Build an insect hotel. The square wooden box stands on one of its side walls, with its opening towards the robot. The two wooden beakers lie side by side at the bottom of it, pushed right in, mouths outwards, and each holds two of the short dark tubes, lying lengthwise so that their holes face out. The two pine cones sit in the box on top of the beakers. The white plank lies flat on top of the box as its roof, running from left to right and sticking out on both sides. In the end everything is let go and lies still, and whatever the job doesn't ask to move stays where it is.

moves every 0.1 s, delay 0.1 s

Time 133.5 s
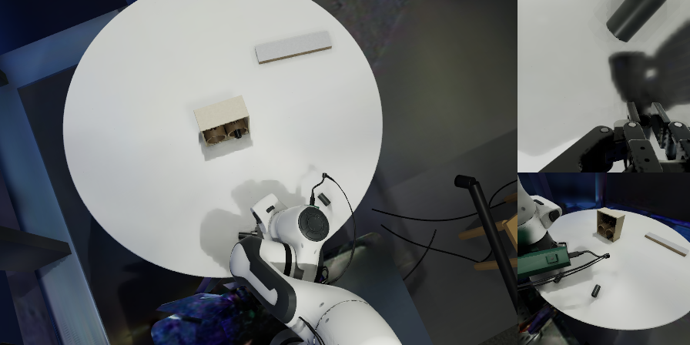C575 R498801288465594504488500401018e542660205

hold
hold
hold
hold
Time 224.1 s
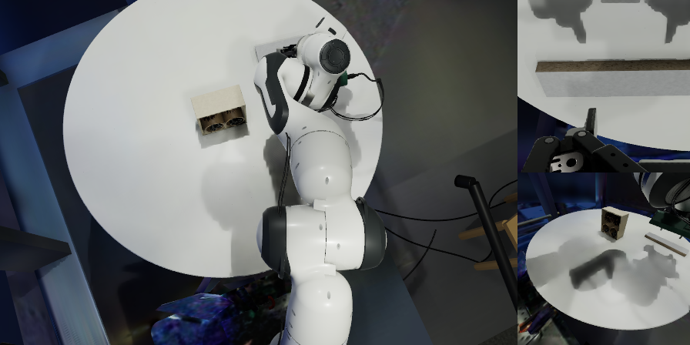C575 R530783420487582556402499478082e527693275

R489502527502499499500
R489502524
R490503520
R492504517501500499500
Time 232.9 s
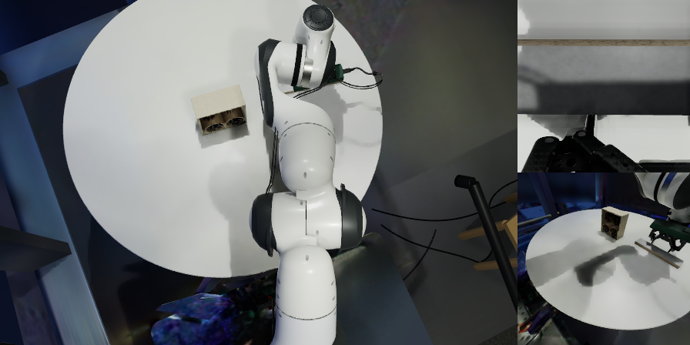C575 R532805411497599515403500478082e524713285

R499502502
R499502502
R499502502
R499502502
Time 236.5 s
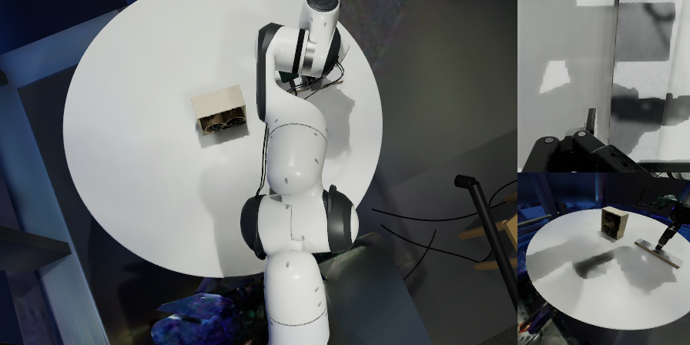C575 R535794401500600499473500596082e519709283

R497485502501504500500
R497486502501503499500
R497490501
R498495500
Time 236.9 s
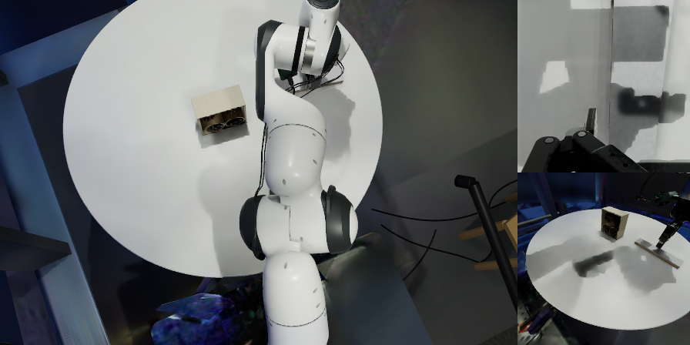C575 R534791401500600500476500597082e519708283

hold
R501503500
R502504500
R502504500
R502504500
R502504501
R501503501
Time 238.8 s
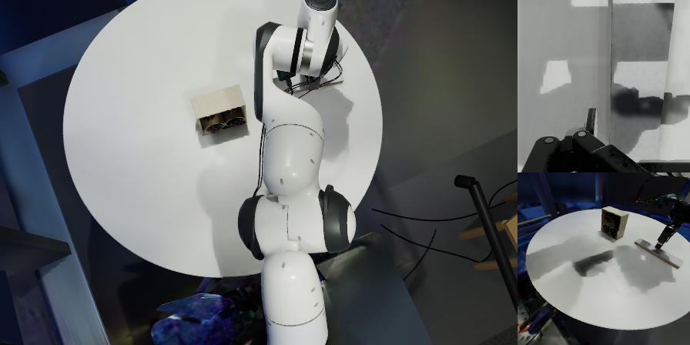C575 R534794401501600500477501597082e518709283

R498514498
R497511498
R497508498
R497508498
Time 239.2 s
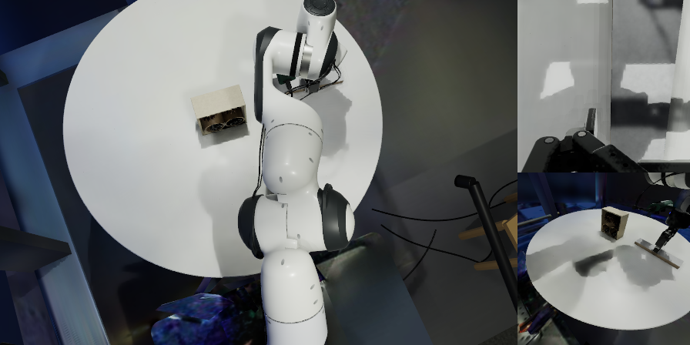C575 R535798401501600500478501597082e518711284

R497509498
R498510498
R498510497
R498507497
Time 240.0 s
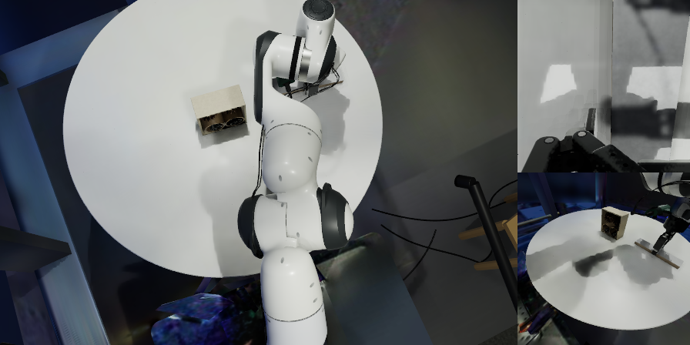C575 R534802401501600500478501597082e518712285

R499499497
R499499497
R499498498
R499497498
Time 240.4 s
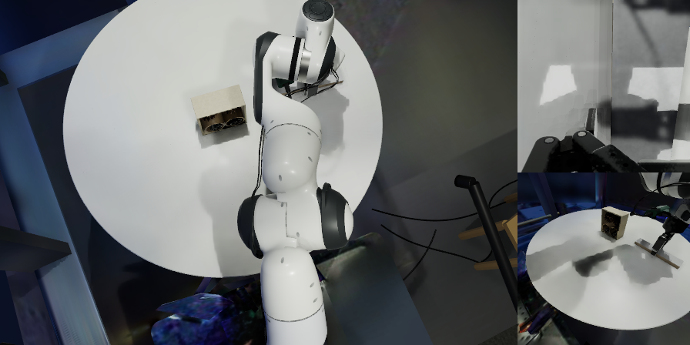C575 R534803401501600500478501597082e518712285

R499496498
R500497498
R500498498
hold
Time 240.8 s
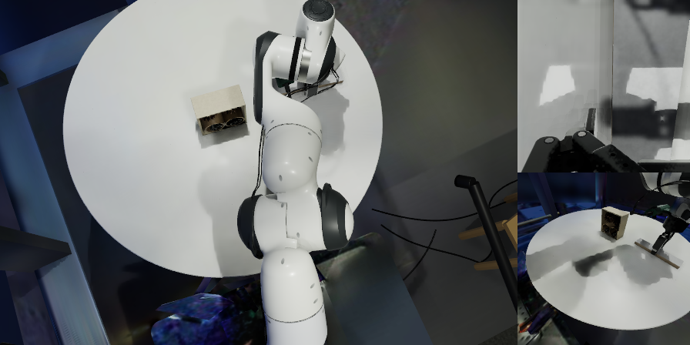C575 R534802401500600500478500598082e517711284

hold
hold
hold
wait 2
R501500501501500500460
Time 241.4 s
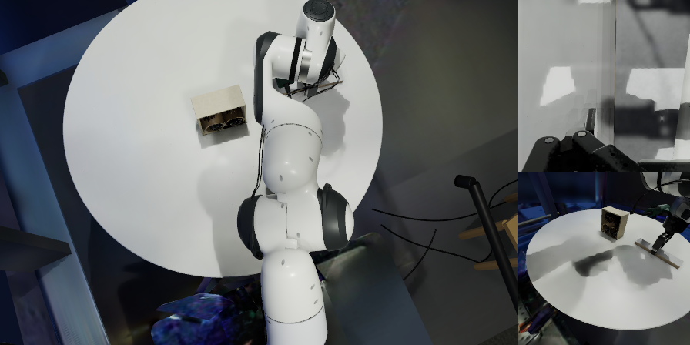C575 R534802400500600499478501598082e517711284

R501500501501500500460
R500500501500500500460
R500500500500500500460
R500500500500500500460
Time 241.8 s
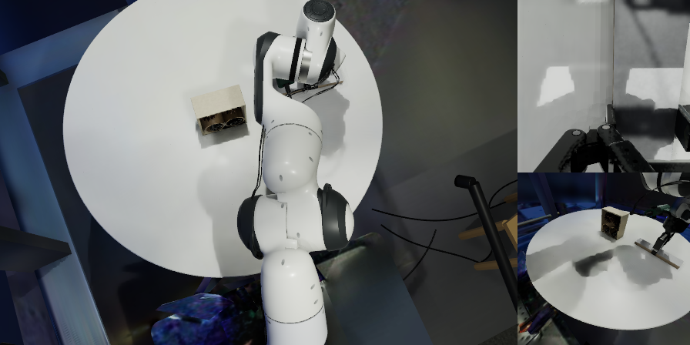C575 R534802401500600500478500598053e517711284

R500500500500500500460
R500500500500500500460
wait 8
R500478494
R499457489
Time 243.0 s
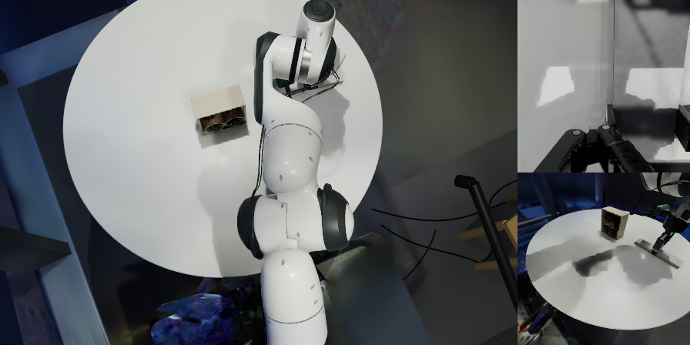C575 R534802401500600500478500598053e517710284

R496437484
R493424478
R485423474498499499490
R479427473498498498490
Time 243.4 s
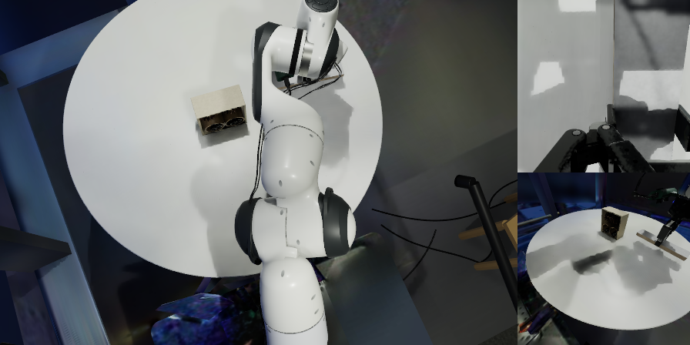C575 R531786399498600502478498598053e516702280

R470438472498498497490
R463446472498499497490
R462460473498500496490
R464469475498500496490
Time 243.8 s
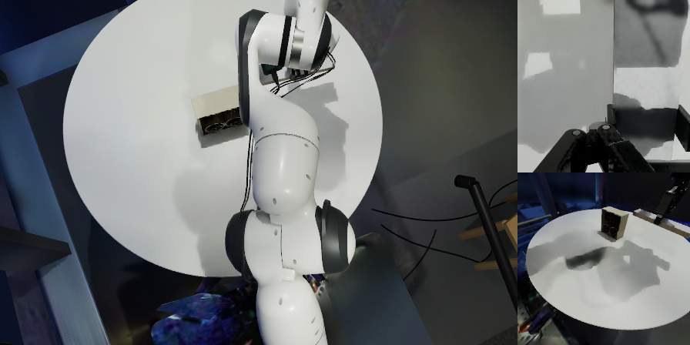C575 R520766393497600501475498597053e513691273

R468475477498501496490
R470479478499501496490
R470481478499501496490
R470481478499501496490
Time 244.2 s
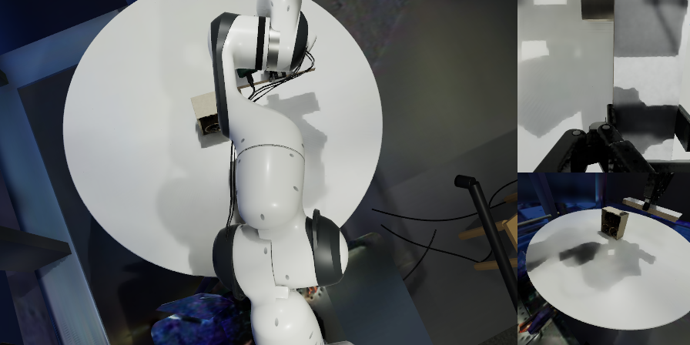C575 R507759387496600501473498596053e508685267

R468482478499501496490
R466483478499501496490
R466485478499501496490
R466491478500501496490
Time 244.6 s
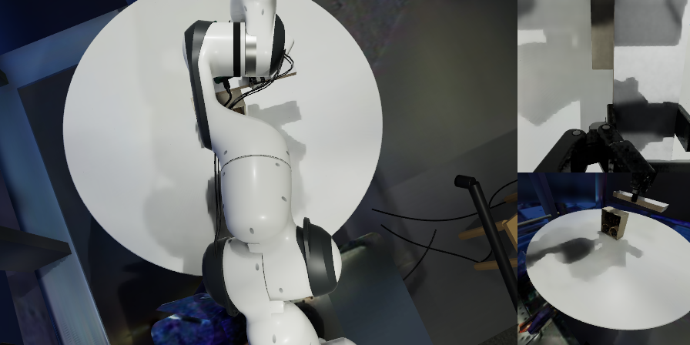C575 R494755382496600500472499596053e505681262

R465497479500501496490
R466501480500501496490
R470511484501500496490
R475517488502501496490
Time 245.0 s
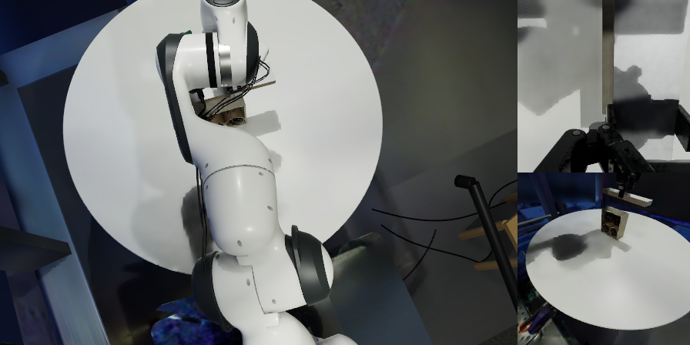C575 R481754375497600499470501596053e501678258

R482520491502501496490
R491515494502501497490
R497513497502501497490
R501510500502502497490
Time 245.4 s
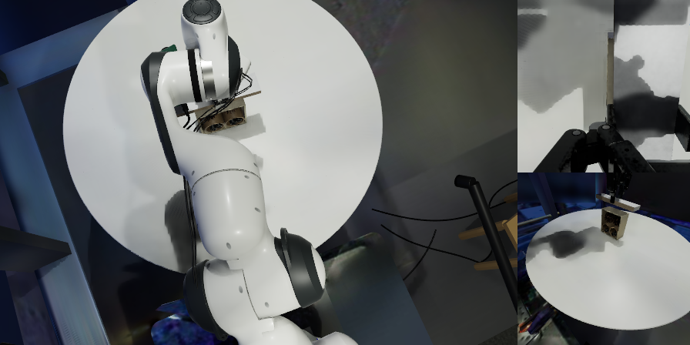C575 R473761372498600498469501595053e499678256

R503507501502502497490
R503506502502502497490
R503505503502502497490
R503505504502502497490
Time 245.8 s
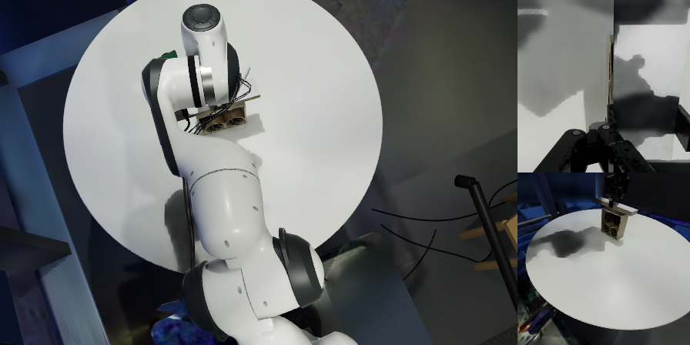C575 R473765371498600498469501595053e498678256

R503505504502502497490
R503505505502502497490
R503506505502502497490
R503504506502502497490
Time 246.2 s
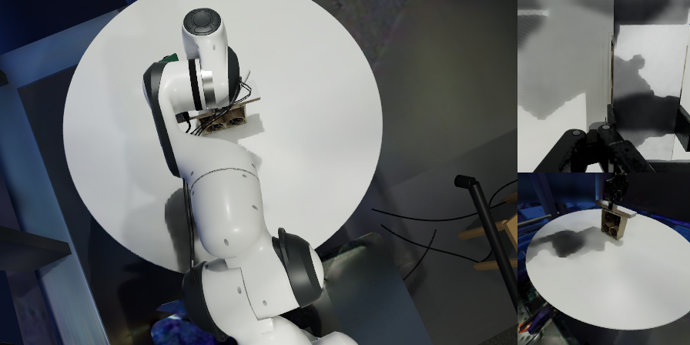C575 R473768370498600498469501595053e498678256

R502502506502502497490
R503501506502501497490
R503501506502501497490
R503501506502501497490
R503501506502501497490
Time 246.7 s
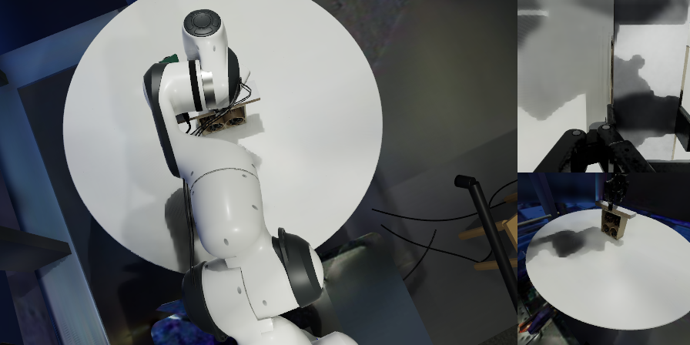C575 R473768370498600499470501595053e498678256

R503501505501501498490
R502500504
R502500504
R501500504
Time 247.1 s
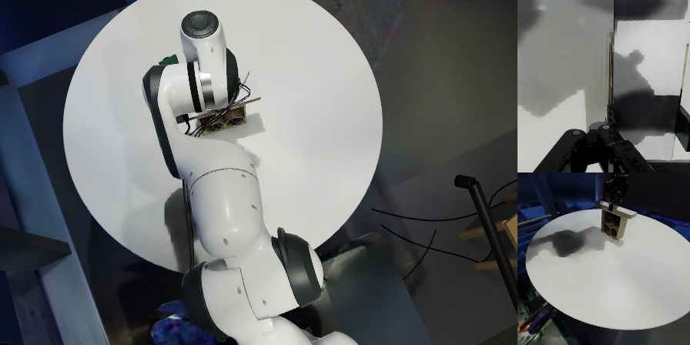C575 R474769371500600500470500595053e498678256

R501500504
R501500504
R501500504
R501500503
R500500502
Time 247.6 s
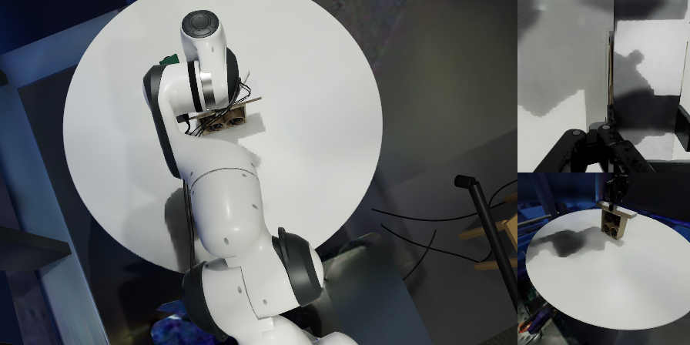C575 R474769371500600500471500596053e498678256

R499500501
hold
hold
hold
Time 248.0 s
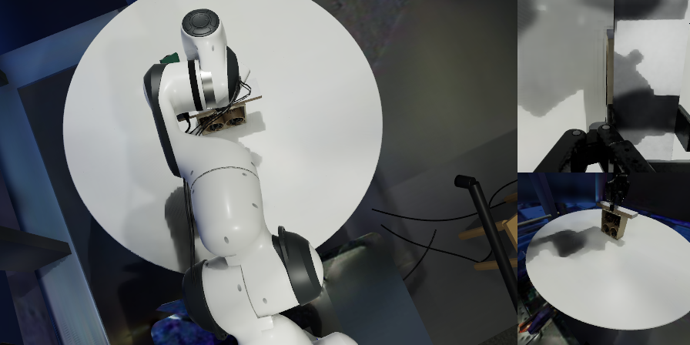C575 R474769372500600500471500596053e498679256

hold
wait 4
R499500499500500500536
R499499499500500500536
R499499499500500500536
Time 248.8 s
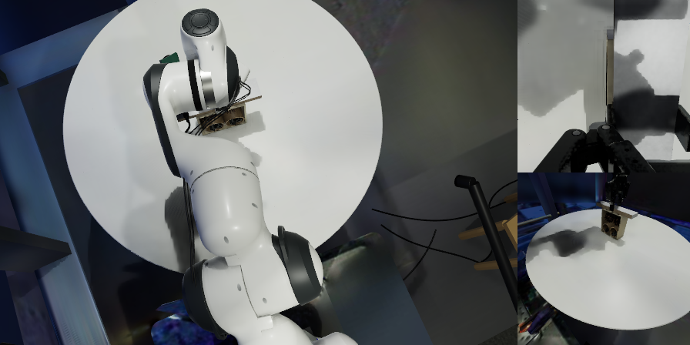C575 R474769372500600500471500596053e498679256

R500499499500500500528
R501499499500500500516
R501499499500500500505
hold
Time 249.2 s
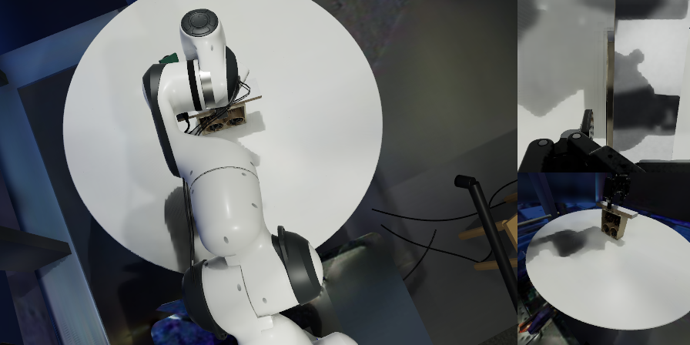C575 R474769372500600500470500595088e498679256

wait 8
R501479497501498499500
R500459495502495499500
R501458489504487498500
R501465483506480497500
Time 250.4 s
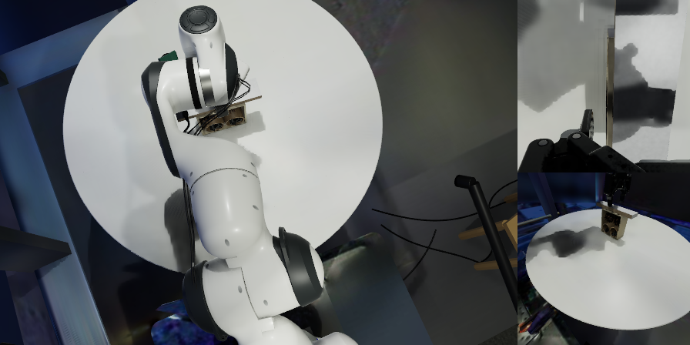C575 R474764372501600501469500595088e499677255

R502481477507475496500
R503495473507473496500
R502503472508472496500
R503505471508472497500
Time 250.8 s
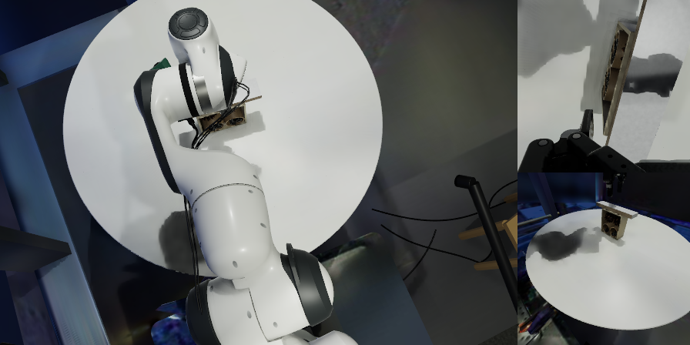C575 R475756368505600507448496586088e501672248

R502503470509472497500
R502501469509472497500
R501499468509471498500
R500499468508471498500
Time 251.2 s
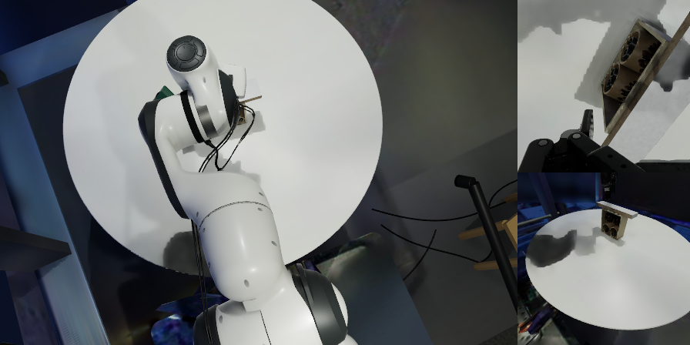C575 R476757363506598516428493569088e505666240

R499499468508471498500
R499499469509471497500
R499498470509471497500
R499498469509471497500
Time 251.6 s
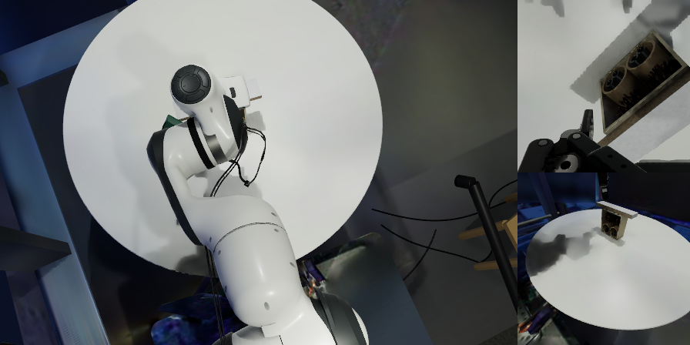C575 R477757356504597525412492546088e511662231

R499498469509470497500
R499497469509470497500
R498497469509471498500
R498496469509471498500
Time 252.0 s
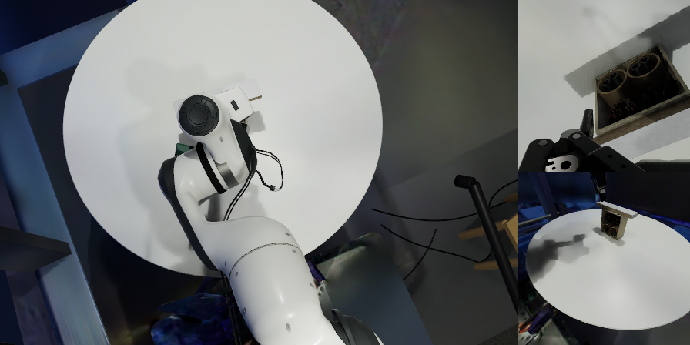C575 R477757350501595533402494520088e517659224

R498496471509472498500
R498496473509475498500
R498496476508479498500
R498496482506485499500
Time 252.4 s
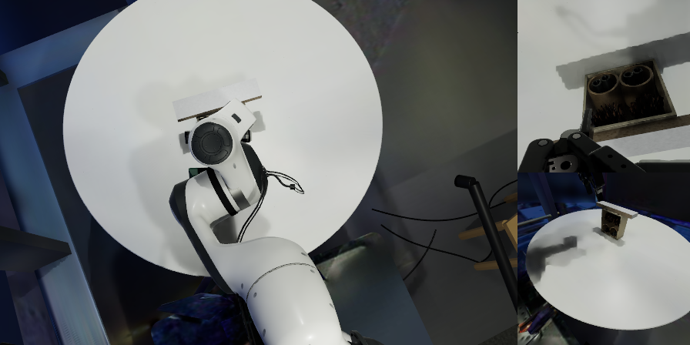C575 R477757344495592538400496495088e523658217

R499496484505487500500
R499496486505487500500
R499496486506486499500
R498496485506485499500
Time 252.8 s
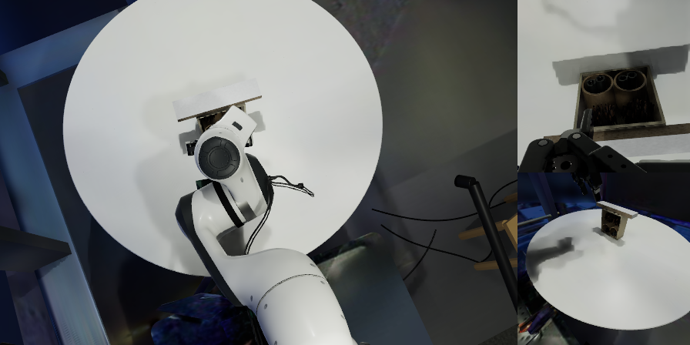C575 R478757340492591541402499483088e526658213

R498495486505488500500
R498495489504491501500
R498495492503494501500
R498495494503496501500
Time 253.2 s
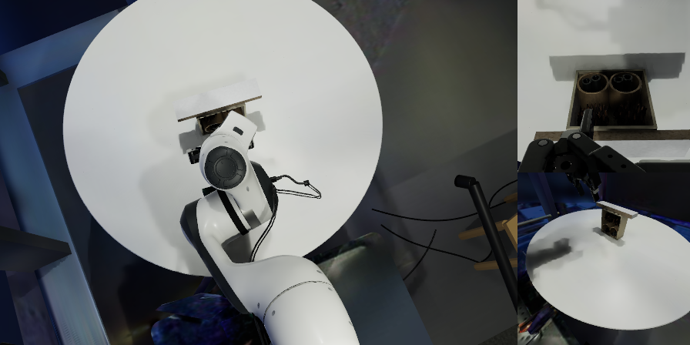C575 R478757338489590542403500474088e528658211

R497496495502497501500
R497496495502497501500
R498496495502497501500
R499497496
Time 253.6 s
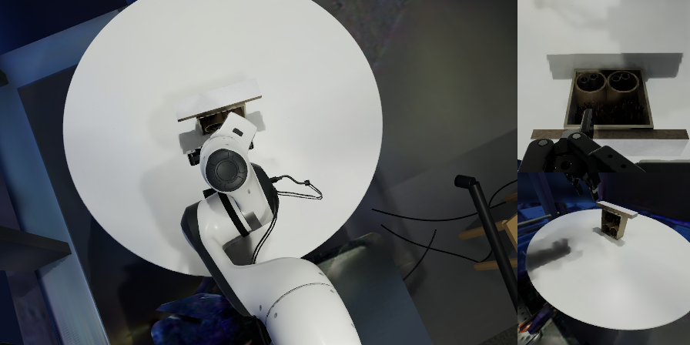C575 R477756338488590543404501472088e529658211

R500498498
hold
hold
hold
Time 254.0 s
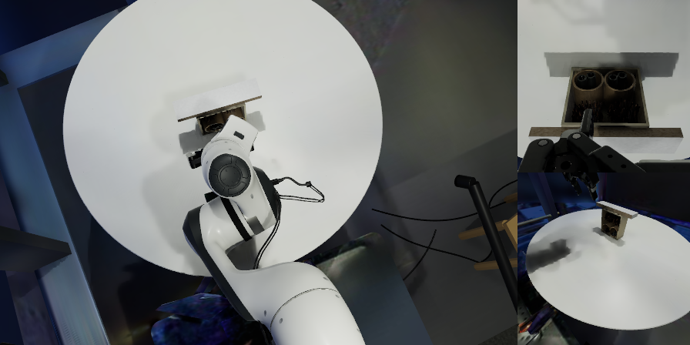C575 R477755336486589544405500470088e531658209

hold
hold
hold
hold
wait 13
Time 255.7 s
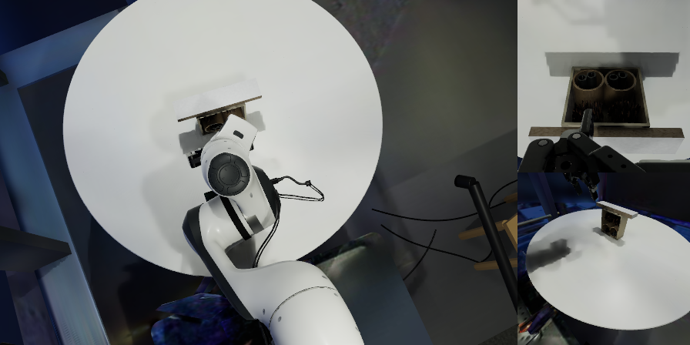C575 R477756337487589544405500470088e530658210

done
